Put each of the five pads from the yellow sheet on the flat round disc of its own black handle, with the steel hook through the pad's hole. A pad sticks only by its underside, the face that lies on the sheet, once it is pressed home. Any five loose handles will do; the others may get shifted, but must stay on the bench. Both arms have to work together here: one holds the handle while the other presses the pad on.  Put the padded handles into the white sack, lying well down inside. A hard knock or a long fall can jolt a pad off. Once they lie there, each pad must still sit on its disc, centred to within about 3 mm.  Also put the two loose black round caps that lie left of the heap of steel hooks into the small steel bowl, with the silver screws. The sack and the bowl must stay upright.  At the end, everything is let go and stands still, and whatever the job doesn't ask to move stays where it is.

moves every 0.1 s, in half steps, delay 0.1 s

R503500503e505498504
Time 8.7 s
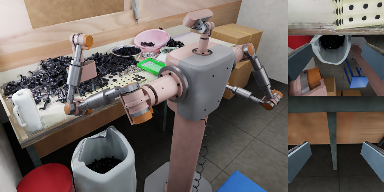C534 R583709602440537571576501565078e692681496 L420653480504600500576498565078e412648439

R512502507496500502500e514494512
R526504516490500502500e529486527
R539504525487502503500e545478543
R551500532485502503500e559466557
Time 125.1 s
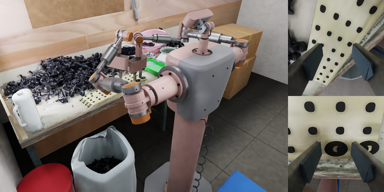C534 R487679565494599509570497571045e567610586 L451666544489599497597511480046e436630477

L471498544516442509500e515496510
L470498542516444509500e515496510
L469498540515446507500e515496510
L470498535515450507500e515496510
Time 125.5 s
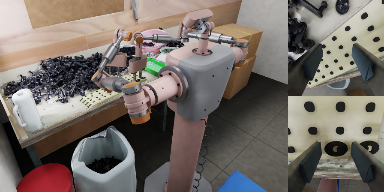C534 R487679565494599509570497571045e567610586 L445665553483598503595516525046e439629480

L471498531515452507500e514496509
L471498528515454504500e512496507
L472498527515456504500e512496507
L474498525513460506500e512496507
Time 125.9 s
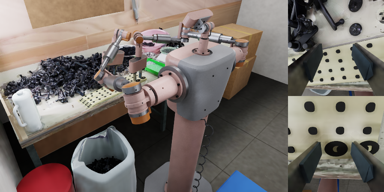C534 R487679565494599509570497571045e567610586 L439665559477597507579515559046e442628482

L476498522513464506500e512496507
L477496518512466505500e510498506
L479498516510470503500e510496506
L481498516510472503500e509498505
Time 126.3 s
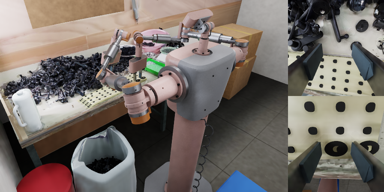C534 R487679565494599509570497571045e567610586 L434665563471595509561511579046e444628483

L484498513510476503500e507498504
L487498510507480504500e506498502
L488498508506484502500e505498504
L489498507506486502500e503498503
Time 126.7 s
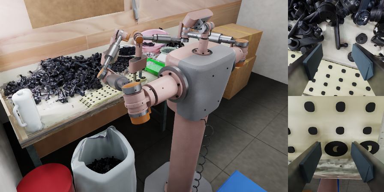C534 R487679565494599509570497571045e567610586 L431664565468594510547507588046e446627484

L493498505504490501500e503500503
L496500502e502500501
Le500500500
hold
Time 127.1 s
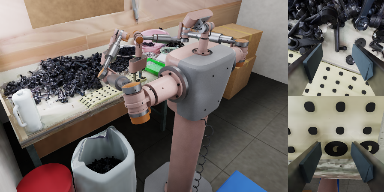C534 R487679565494599509570497571045e567610586 L430664566467594510544506590046e446627484

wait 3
L495510503502498501480
L489520504502498501480
L492514504500498500494
L490516502
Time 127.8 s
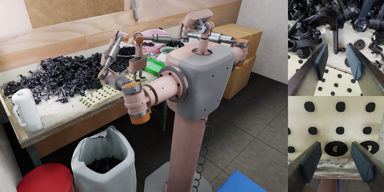C534 R487679565494599509570497571045e567610586 L429666567467594510542505590029e446628484

L489522504
L493514502
L492516501500498500500e490498494
L487522503e490500494
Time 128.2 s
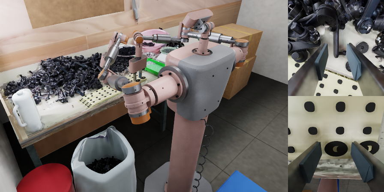C534 R487679565494599509570497571045e567610586 L428670568467594511542504591029e446629483

L490514502
L492516504502498501500
L489522504
L493516499
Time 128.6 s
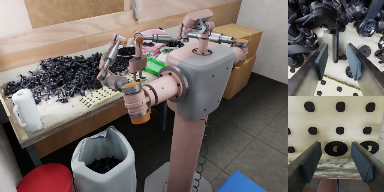C534 R487679565494599509570497571045e567610586 L425674568466593511541504591029e445630483

L493514499
L492520504
L492524504
L490526502
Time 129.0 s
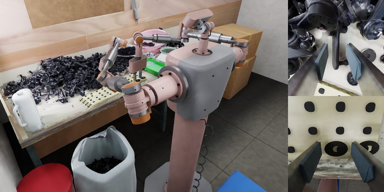C534 R487679565494599509570497571045e567610586 L424677569466593511541504591029e445631482

L490524502
L492524501
L494514500500498500472
L497504500500500500472
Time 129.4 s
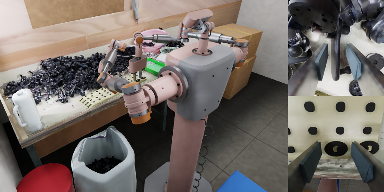C534 R487679565494599509570497571045e567610586 L422682569466594511540504591008e445633482

L500500500500500500492
L500500500500500500495
L500500500500500500495
L500500500500500500495
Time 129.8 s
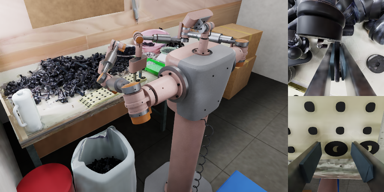C534 R487679565494599509570497571045e567610586 L422682569466593511540504591006e445633482

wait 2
L509496495
L521492491
L526492491
L518494494
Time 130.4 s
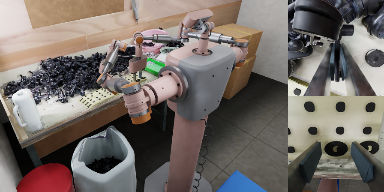C534 R487679565494599509570497571045e567610586 L426680568466593511540504592006e444634482

L513472490
L516446484
L509428486
L499418489
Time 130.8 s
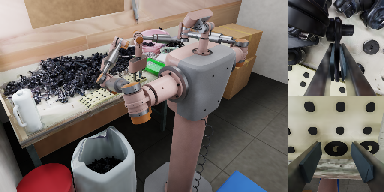C534 R487679565494599509570497571045e567610586 L429672565466594510540505591006e444631482

L495414491
L496414489
L500450494
L500484500
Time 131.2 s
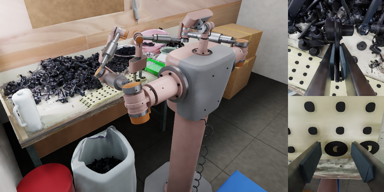C534 R487679565494599509570497571045e567610586 L427656563466593511540504592006e443624483

hold
hold
hold
Le500498500
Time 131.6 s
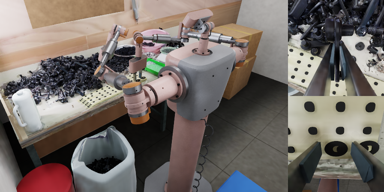C534 R487679565494599509570497571045e567610586 L427656563466593511541504591006e442623483

L502500501498504499495e500500500
L503500503498510499495e500502500
L506500502498512499495e497506497
L509500505500518497495e497506497
L512502505498522496495e495510496
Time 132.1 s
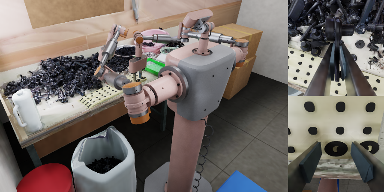C534 R487679565494599509570497571045e567610586 L429656564468594513549505587006e442624482

L512500505497526497495e495510496
L512498505498530499495e494512495
L515498504500532497495e492514494
L516500506500534497495e492514494
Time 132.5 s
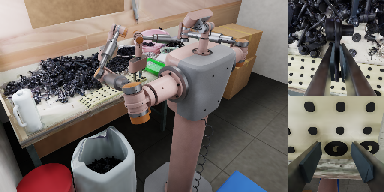C534 R487679565494599509570497571045e567610586 L432656565473595518567505574006e441626481

L516498506500538497495e494514492
L516496506501540498495e494516492
L517494504503542500495e492518491
L517492504503544500495e492518491
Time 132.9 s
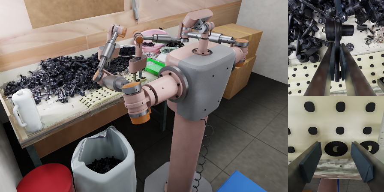C534 R487679565494599509570497571045e567610586 L436655566481595526588505547006e440630479

L517492504504546501495e492516491
L517490504506548502495e492518491
L519488503505548504495e493518489
L517486501506550505495e493518489
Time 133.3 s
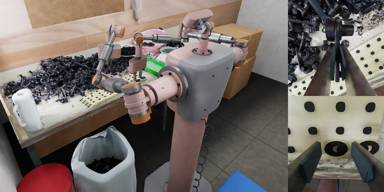C534 R487679565494599509570497571045e567610586 L439653567488594533598506516006e438634477

L516484500509550508495e492522488
L515482497512550507495e492524485
L515482497512550510495e493522486
L514482496512550510495e493520486
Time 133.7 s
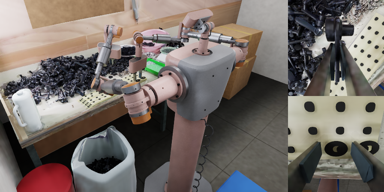C534 R487679565494599509570497571045e567610586 L443649566497590543596514478006e437638475

L514480496514550512495e493520486
L511478493516548516495e493520486
L511476491517546517495e493520486
L511476491517546517495e493520486
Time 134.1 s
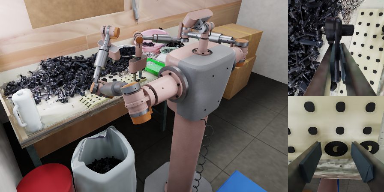C534 R487679565494599509570497571045e567610586 L445645565505585552579529446006e435642472

L508476491517546517495e495518488
L507476488517544520495e496518486
L506476487519540521495e494520485
L506474487519538521495e494520485
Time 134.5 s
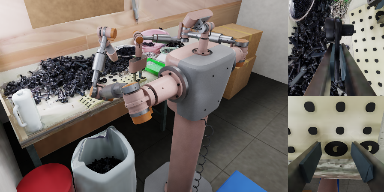C534 R487679565494599509570497571045e567610586 L447640563511579560551547428006e434646469

L504476485519538521495e496518486
L504476485519536521495e496518486
L503478484519532521495e496518486
L503478484519530521495e496516486
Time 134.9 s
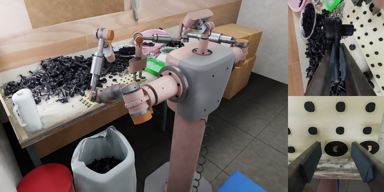C534 R487679565494599509570497571045e567610586 L448635559516573567521564426006e433650466

L503480484518528523495e496514486
L502480486516526521495e496512489
L502480486516524519495e498512490
L502482486516522519495e498512490
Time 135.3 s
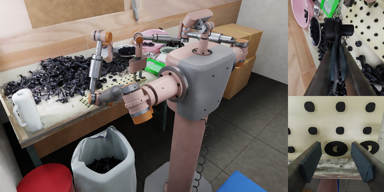C534 R487679565494599509570497571045e567610586 L449630556519567572495574433006e433653464

L502486488514520517495e498510490
L502488488511516515495e498508493
L501488490510514513495e500506494
L501490490508512512495e500506494
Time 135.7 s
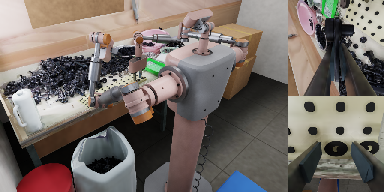C534 R487679565494599509570497571045e567610586 L449628554521562575478578442006e432655462

L501492493508508509495e500506494
L501494496505506507495e498504496
L500496497502504504495e498500499
Le500500500
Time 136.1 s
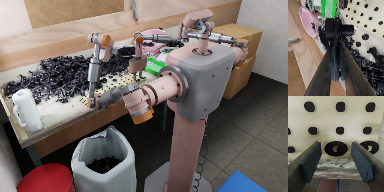C534 R487679565494599509570497571045e567610586 L449627553521561577472579445006e432656461

hold
hold
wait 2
R499508502
R499514502500502497500
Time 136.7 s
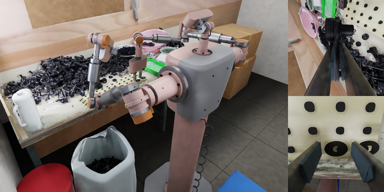C534 R487680565494599509570498571045e567610586 L449627553521561577471579445006e432656461

R500514500
R500514500
R500508500
hold
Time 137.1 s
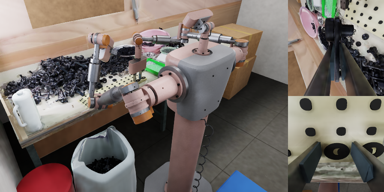C534 R486681565495599509571497570045e567611586 L449627553521561577471579445006e432656461

R502504501500500500495
R502504501500500500495
R502502501500500500494
R502502501500500500494
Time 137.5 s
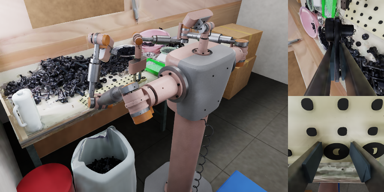C534 R486681564495599509571498571039e567611586 L449627553521561577471579445006e432656461

R502504501500500500494
R502504501501500498495
R502502501501500498495
R502502501500500500507
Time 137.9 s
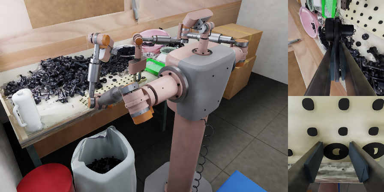C534 R486681564495599509571497571038e567611586 L449627553521561577471579445006e432656461

R502504501
R502492501
R502478501
R500466500
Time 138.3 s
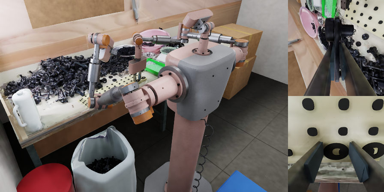C534 R486680565495599509571497571038e567610586 L449627553521561577471579445006e432656461

R500460500
R500460500
R500460500
R499476502
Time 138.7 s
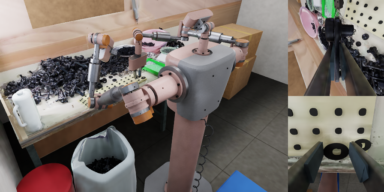C534 R487672565495599510571497570038e567607585 L449627553521561577471579445006e432656461

R499492502
hold
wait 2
R493464496496496505500
R484430494492492509500
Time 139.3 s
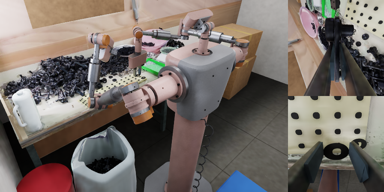C534 R486669565494599508570498572038e567604586 L449627553521561577471579445006e432656461

R475424495487488512500
R473434495484486516500
R473438495484486516500
R473438495484486516500
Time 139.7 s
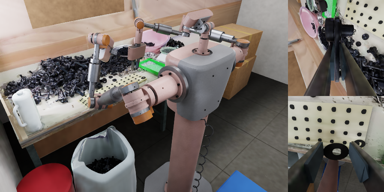C534 R481655563484599497561512578038e569600587 L449627553521561577471579445006e432656461

R471438494483486517500
R471438494484486516500
R472438492484486516500
R472438492483486517500
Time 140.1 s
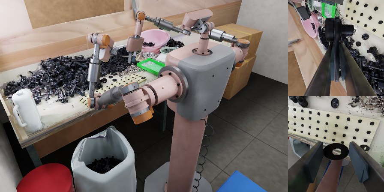C534 R475642562474595483549528583038e570598588 L449627553521561577471579445006e432656461

R471438494483486514500
R471438494483486514500
R472436492484488516500
R472436492484488516500
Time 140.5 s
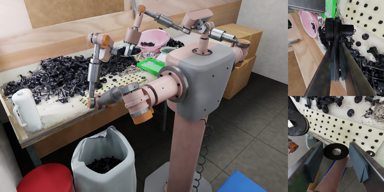C534 R469629561466589469536543583038e569595586 L449627553521561577471579445006e432656461

R471438491481486516500
R471438491481486516500
R480466493489492509500
R487494494
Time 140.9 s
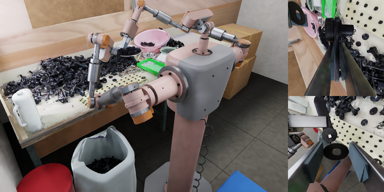C534 R464617559461581456523555581038e567592582 L449627553521561577471579445006e432656461

R490506494
R491506495
R491506495499498502500
R494504495
